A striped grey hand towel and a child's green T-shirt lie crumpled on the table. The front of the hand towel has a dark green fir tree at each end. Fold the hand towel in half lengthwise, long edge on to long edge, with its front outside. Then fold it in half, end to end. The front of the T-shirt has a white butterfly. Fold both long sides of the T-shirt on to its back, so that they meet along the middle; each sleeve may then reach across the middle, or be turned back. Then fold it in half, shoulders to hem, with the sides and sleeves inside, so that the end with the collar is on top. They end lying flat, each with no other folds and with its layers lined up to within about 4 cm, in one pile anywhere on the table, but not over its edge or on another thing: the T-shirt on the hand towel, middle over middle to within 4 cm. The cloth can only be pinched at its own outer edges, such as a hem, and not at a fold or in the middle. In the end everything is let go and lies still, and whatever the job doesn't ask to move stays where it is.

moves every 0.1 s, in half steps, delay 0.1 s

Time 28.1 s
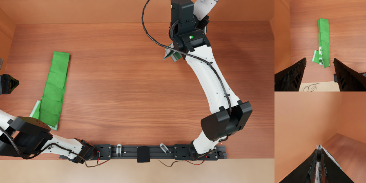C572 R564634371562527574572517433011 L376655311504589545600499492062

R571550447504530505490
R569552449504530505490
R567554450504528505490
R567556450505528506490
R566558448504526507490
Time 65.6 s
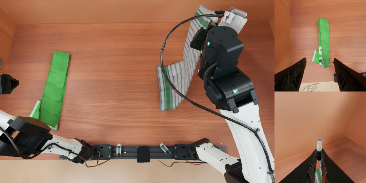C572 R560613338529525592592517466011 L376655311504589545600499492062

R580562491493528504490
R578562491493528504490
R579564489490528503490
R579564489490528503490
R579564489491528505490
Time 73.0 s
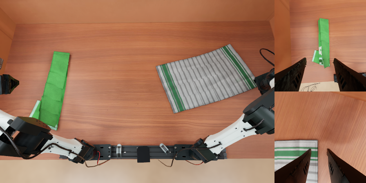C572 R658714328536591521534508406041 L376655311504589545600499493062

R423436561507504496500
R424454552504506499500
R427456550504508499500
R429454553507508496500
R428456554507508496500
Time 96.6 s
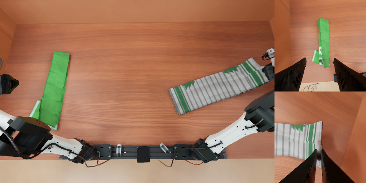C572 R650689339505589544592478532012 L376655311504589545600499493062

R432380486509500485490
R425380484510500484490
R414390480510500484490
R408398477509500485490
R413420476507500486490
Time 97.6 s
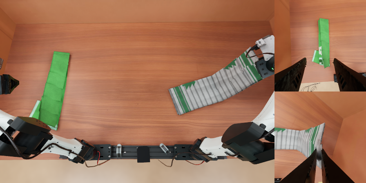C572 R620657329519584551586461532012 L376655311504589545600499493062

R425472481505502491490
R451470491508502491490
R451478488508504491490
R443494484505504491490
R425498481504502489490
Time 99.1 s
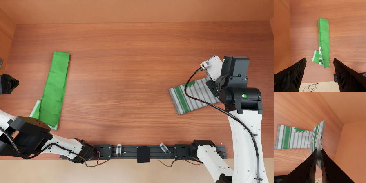C572 R579661315530577557576444535012 L376655311504589545600499493062

R464528491511512488490
R449542485511508485490
R469522494511510488490
R475526495512514490490
R471534496514512489490
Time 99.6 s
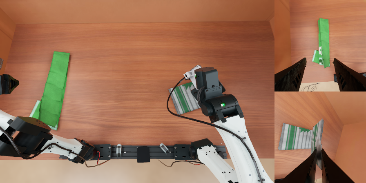C572 R570669312536572559571438533012 L376655311504589545600499493062

R458550490513510487490
R475530498512510490490
R477532501514512489490
R473544502514510489490
R463564496511508485490
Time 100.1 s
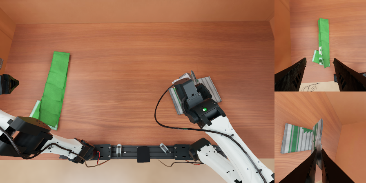C572 R562680309541567561566432531012 L376655311504589545600499493062

R479542499510510490490
R481542502512510490490
R477548503515508490490
R470570499513506487490
R482548500510506490490
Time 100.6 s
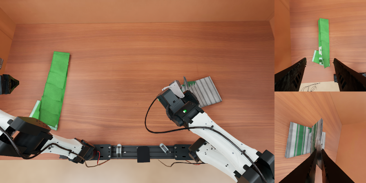C572 R556694307547563562561426528012 L376655311504589545600499493062

R486546501512506490490
R481552505515504490490
R483558501511502488490
R486550499508504488490
R486540501511504491490
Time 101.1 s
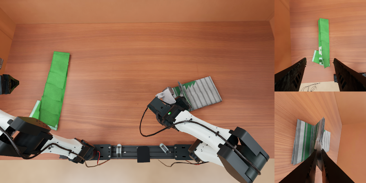C572 R553705307551557564556421526012 L376655311504589545600499493062

R488528502509502495490
R493518501506502498490
R492510496501502502514
R491504495500500503513
R485484491500500503527
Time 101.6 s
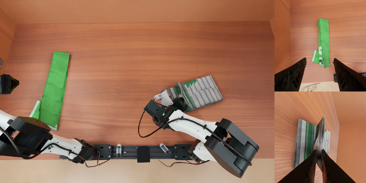C572 R552707307554553565555419521023 L376655311504589545600499493062

R480460488500500503517
R471434496506500508510
R461416506513502515500
R468428508511502514500
R472442510511500514500
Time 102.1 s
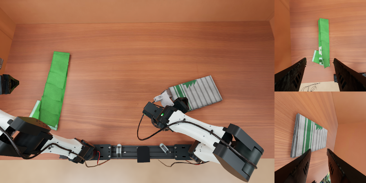C572 R552697303556554563551418524041 L376655311504589545600499493062

R478464511509500511500
R479478509506500508500
R479486509505500506500
R479488509505498506500
R479488509505498506500
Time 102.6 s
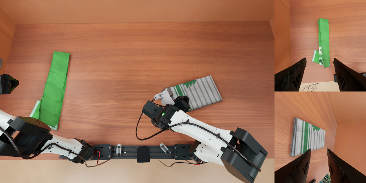C572 R551694303555554564553418522041 L376655311504589545600499493062

R481490508504498505500
R485492507
R491496505
R497500503
hold
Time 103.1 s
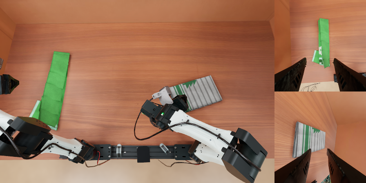C572 R549692304553554565555420521041 L376655311504589545600499493062

hold
hold
hold
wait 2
R508494504498502504500 L500508510
R516488507497502505500 L501514520
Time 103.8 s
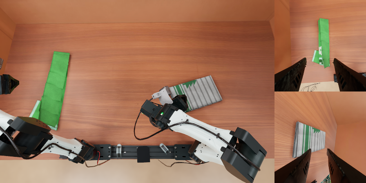C572 R549693304553554565555419522041 L376655311504589545600499493062

R535476515492504512506 L501530543497498500494
R550462523488506517506 L507546559496496498494
R541468518487502513500 L508546548493496495500
R538470518483498514506 L505556547492492494495
R542472520480498517506 L502560556492492496495
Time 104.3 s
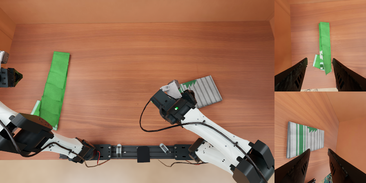C572 R557688308552562559563426522049 L376659320502588547600502492055

R550462523481500521500 L506566567492492496500
R549458525482498522507 L506570567489490496495
R547460526481496524507 L505572566489490496495
R546462524481494524500 L504570564489488496500
R545462523481494524500 L505572566489488496495
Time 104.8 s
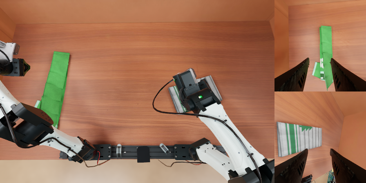C572 R570679313547574548575438522057 L377669336500589546600504493048

R545466523479494525500 L503570567490488498495
R543470524479494525500 L502568568492490499500
R537474524482492525500 L500562570493490501500
R531476521486492524500 L497554572494490502500
R526476520488492523500 L495546576497490505500
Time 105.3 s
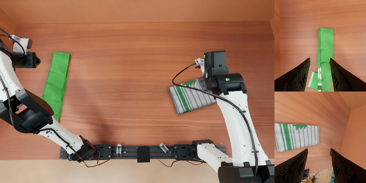C572 R582671318538585537584452524057 L379682350500591541600501496044

R518482516490492519500 L495544579498490507500
R511486514494492515500 L495546579497490505500
R508492509495494512500 L496546573497490505500
R505494506498494510500 L495534553498492504500
R501498504498496507500 L494528543498492504500
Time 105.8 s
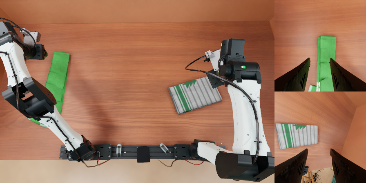C572 R586668320531589533588460526057 L380692364498592539600503499044

R500500500499496506500 L493520542499492506500
L495520541499494506500
L498524535498496504500
L499524530498496504500
L498520523497496503500
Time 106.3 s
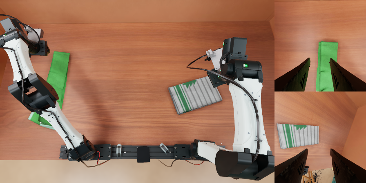C572 R586668320529590533588461527057 L379695370496591540600504501044

L499516521
L501516520
L501518520
L501520520
L500516516
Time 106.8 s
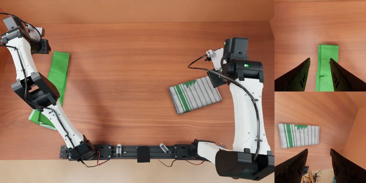C572 R585668320528590533588462528057 L379697374495591540600505501044

L500514510
L499510506
L499508506
L499508506
L499508506
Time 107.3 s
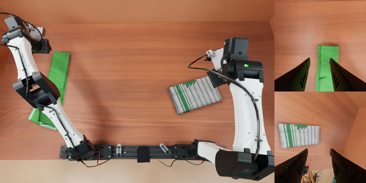C572 R585668321528590533588462528057 L379697374495592540600505502044

L501508504
L501508502
hold
hold
hold
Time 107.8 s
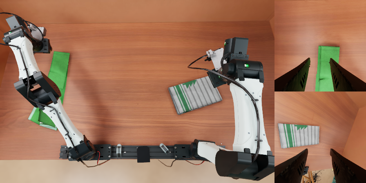C572 R585668321528590533588462528057 L379698375494592539600506502044

L501512502
L503524503
L504550502498502501500
L509568495
L509560492
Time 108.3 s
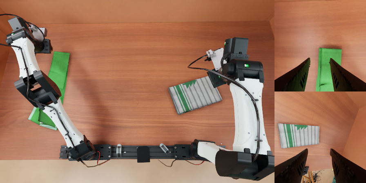C572 R585668321528590533588462528057 L379705377493591540600507502044

L506544492
L505536493500504500500
L505536491
L505528491
L505518493
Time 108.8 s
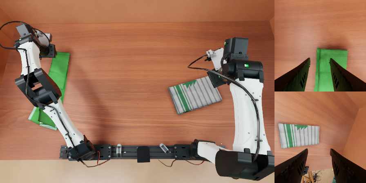C572 R585668321528590533588462528057 L379713377493592539600507502044

L505516493
L506518492
L506520492
L506522492
L506516492
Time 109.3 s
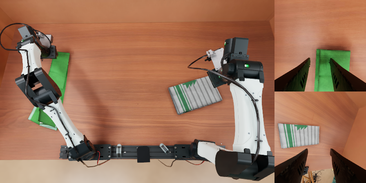C572 R585668320528590533588462528057 L379715377493591540600507502044

L506514492
L506510492
L506510492
L506510492
L506510492
L505504493
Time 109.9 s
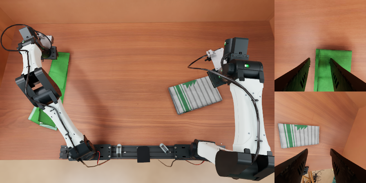C572 R585668320528590533588462528057 L380717376493592539600506502044

L503498497
L501492502
L501490502
L500490503
L500488503
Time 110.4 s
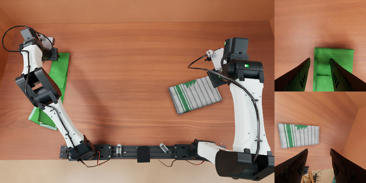C572 R585668320528590533588462528057 L380718375494592538600506501044

L500488503
L498488501
L498490501
L498490501
L498490501
L498490501
L498490501
L498492501
L498494501
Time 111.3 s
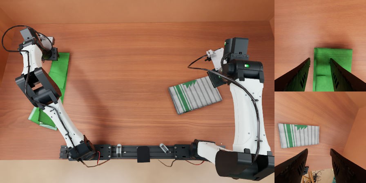C572 R585668320528590533588462528058 L380717376494592539600506500044

hold
hold
L500500500500500500460
L500500500500500500460
L499500498500500500480
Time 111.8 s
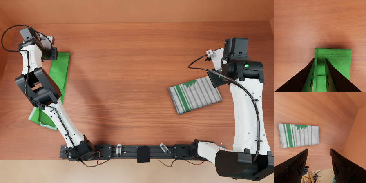C572 R585668320528590533588462528058 L380717376494592539600506500011

L500500500500500500489
L500500500500500500489
L500500500500500500489
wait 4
L500490500
L500480500
L505452503
L509422511507500505490
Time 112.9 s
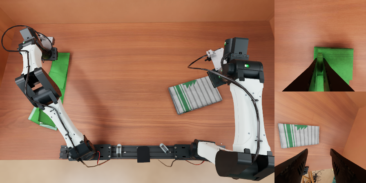C572 R585668320528590533588462528058 L381717374496593536600505500011

L523390525516502510490
L540372529520502515490
L563368529524502517490
L573380523524500517490
L575398516523496515490
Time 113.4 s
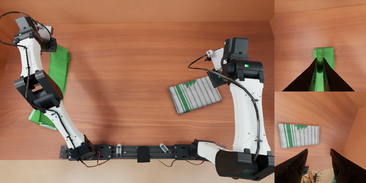C572 R585668320528590533588462528058 L390691379490585551599514497011

L575410513519494513490
L576414507519494510490
L576410507522494511490
L576406505525494508490
L578404503526494507490
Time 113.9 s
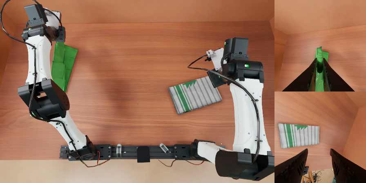C572 R585668320528590533588462528058 L408670382485574566597522497011

L580408499524492504490
L580412496524492501490
L579414495526492500490
L579414492527492498490
L578414488526492497490
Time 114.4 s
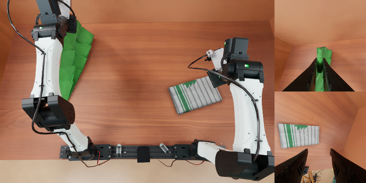C572 R585668320528590533588462528058 L428648382486559579597524499011

L579414486526492494490
L580414484525492492490
L580414481525492490490
L579408479528492487490
L577394478533492486490
